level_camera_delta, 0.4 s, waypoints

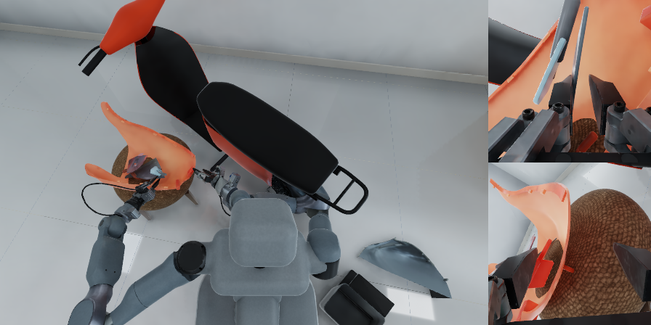R -252 1114 552, -72 25 64, 54 79 30, 70. L -442 1089 495, 39 28 88, 47 76 -45, 15. Camera 1587, -2 88 47, 100 2 0

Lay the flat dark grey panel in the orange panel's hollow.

R506501494500500500501 L501501500499500500515
